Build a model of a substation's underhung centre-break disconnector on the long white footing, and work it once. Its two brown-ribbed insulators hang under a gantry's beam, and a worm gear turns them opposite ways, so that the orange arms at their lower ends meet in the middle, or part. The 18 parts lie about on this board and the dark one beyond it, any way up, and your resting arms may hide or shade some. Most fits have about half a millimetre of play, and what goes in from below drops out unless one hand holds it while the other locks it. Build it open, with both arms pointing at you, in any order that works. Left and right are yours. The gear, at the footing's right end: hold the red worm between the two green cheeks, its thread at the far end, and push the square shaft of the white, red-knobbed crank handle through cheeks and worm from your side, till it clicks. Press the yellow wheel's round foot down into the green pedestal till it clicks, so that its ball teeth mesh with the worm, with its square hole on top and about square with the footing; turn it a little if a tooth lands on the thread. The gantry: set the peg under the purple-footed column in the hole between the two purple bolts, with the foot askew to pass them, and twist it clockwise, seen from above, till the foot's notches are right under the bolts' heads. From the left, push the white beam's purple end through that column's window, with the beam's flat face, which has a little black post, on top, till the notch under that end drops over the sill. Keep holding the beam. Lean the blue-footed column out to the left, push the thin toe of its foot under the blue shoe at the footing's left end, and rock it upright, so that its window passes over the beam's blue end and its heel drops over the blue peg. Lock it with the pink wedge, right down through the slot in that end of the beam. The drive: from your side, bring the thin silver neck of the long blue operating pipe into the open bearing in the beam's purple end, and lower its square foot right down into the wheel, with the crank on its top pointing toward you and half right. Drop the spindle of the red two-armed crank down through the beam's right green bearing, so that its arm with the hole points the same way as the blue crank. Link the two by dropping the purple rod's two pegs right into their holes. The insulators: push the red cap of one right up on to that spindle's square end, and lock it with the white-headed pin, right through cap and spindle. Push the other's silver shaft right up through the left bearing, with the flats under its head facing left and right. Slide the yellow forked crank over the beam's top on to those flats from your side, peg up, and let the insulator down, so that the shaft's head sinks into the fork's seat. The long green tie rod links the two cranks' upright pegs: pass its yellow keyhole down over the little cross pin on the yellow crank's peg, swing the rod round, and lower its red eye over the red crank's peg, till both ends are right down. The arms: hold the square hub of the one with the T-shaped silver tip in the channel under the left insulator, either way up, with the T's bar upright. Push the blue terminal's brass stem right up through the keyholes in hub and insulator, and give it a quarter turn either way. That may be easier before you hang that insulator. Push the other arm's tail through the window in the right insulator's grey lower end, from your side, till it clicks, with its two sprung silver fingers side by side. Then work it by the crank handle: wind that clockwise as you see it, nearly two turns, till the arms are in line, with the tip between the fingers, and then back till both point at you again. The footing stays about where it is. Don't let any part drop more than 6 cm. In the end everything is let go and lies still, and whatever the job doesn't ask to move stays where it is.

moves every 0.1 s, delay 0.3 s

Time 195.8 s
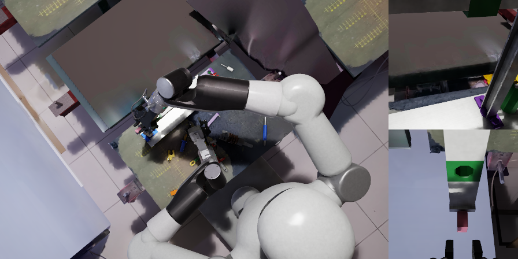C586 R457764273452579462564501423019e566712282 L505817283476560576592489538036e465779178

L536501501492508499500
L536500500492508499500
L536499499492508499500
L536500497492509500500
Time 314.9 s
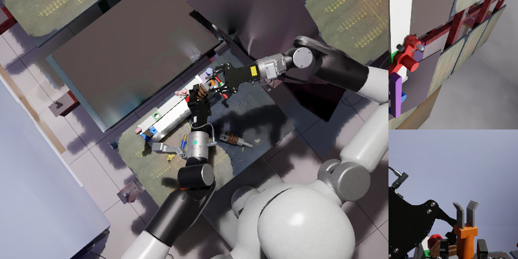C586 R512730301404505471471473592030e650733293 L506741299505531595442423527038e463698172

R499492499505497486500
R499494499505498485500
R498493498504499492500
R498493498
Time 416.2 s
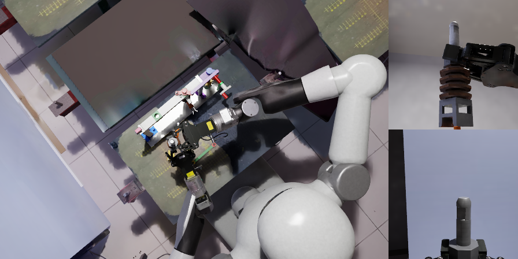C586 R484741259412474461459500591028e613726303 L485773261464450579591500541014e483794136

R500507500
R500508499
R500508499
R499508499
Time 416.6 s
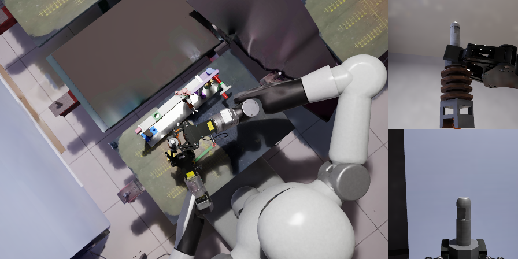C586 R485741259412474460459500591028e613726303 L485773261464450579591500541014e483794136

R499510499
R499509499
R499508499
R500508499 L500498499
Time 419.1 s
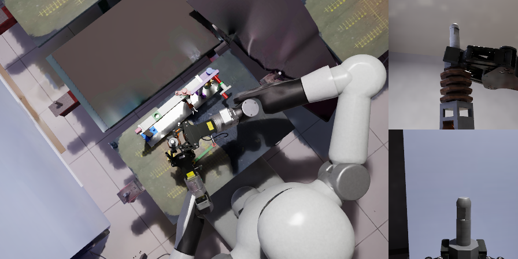C586 R484741259412475460459501591028e613726303 L485772261464450579591500541014e483794136

R500496500 L500502500
R500496499 L500502500
R501496499 L500502500
R500496500 L500502500
R500496500 L500502500
R500497500 L500502500
R500497500 L500502500
R500497500
R500497500
R500497500
R500497499
R500498499
hold
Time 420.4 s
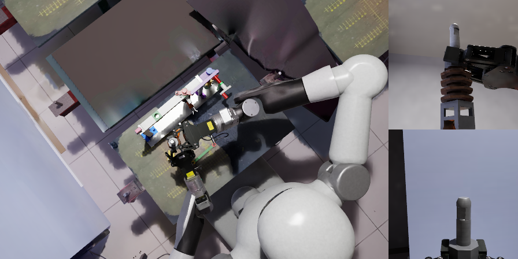C586 R484741259412475460459501591028e613726303 L485772261464450579591500541014e483794136

hold
R500500501
R500502502
R499503501
R498503500
R499503499
R500502499
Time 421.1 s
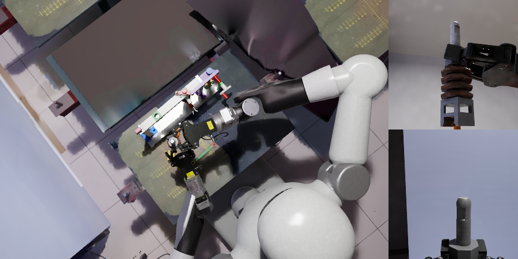C586 R484740259412474460459500591028e613726303 L485772261464450579591500541014e483794136

R501502499
R502502500
R501504500
R501506500
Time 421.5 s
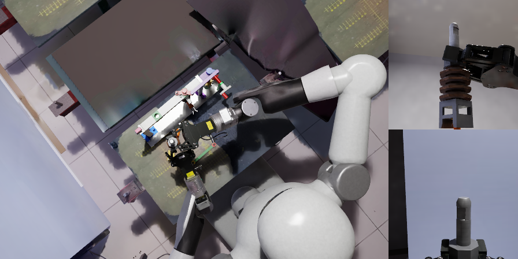C586 R484741259412474460459500591028e612726303 L485772261464450579591500541014e483794136

R500507500
R500507500
R500507499
R500508499
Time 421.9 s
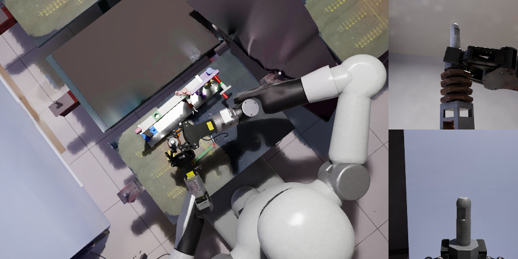C586 R484742259412474460459500591028e612727304 L485772261464450579591500541014e483794136

R500505499
R500503499
R500502499
R500502499
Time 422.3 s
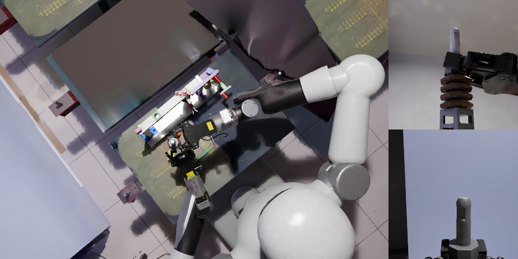C586 R484743259412474460459500591028e612727304 L485773261464450579591500541014e483794136

R500502499
R500502499
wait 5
R500500499500500499520
R500500500500500499520
R500499500500500500517
R500498503
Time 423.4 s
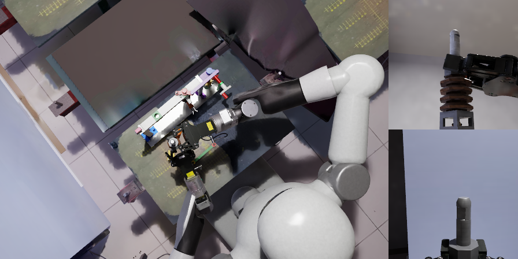C586 R484744259412475460459501591029e612727304 L485773261464450579591500541014e483794136

R500499503
R499499503
R499498503
R508497507
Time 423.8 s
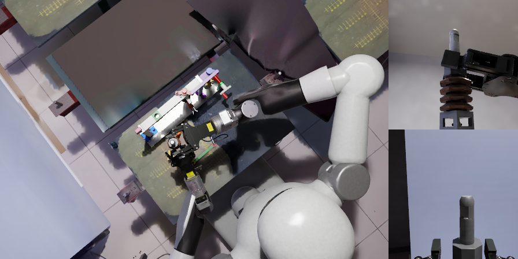C586 R484744258412475460458501591046e613727304 L485773261464450579591500541014e483794136

R517495511
R521492516
R521490516
R508476521500496501500
R496463525500491501500
R490454529502491503500e497499500
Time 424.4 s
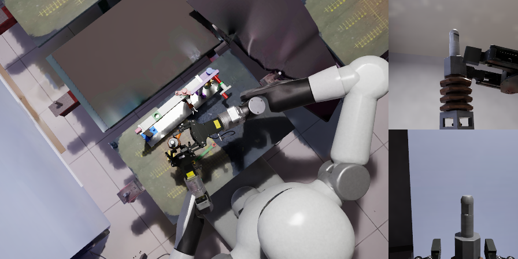C586 R492743261412475459458501591046e619727303 L485773261464450579591500541014e483794136

R490454527502491503500e491500501
R490456528500491502500
R489457527501491501500
R492473517501496502500
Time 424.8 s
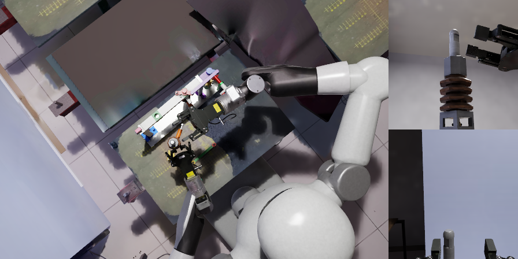C586 R490728270420475446444500583046e620726303 L485773261464450579591500541014e483794136

R496487507
R500497502
R500498503
R500498503
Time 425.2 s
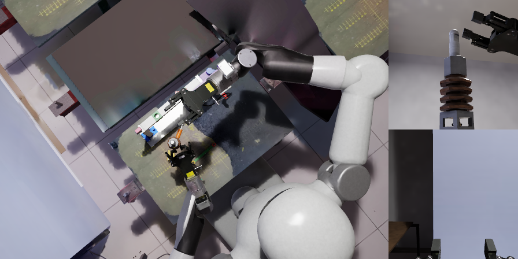C586 R487717276425474439437498578046e615724303 L485773261464450579591500541014e483794136

R500498503
R500498502
R500498502
R500498502
R500498502
R500498502
R500498502
R501498501
R501499501
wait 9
L497488504500506500490
L494476508500512501490
L491466508501514502490
L491467508501513502490
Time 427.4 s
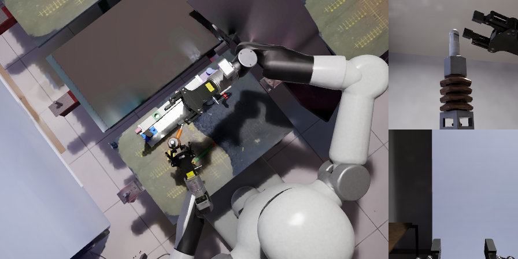C586 R488717277425474440438498578046e615724303 L485772262467452581593499538014e480791135

L492466508502513502490
L492467508502513501490
L491466508501513501490
L491466508501513502490
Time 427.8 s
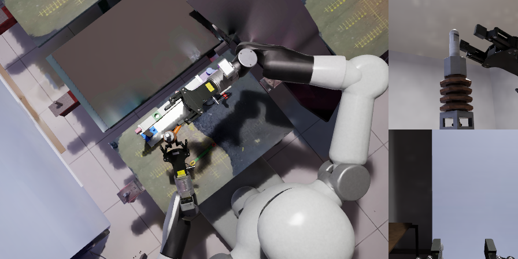C586 R488717277425474440438498578046e615724303 L482760265484451586598499518014e471782134

L491465507502514502490
L489466508501514501490
L491477505501507502490
L495490501e500501501
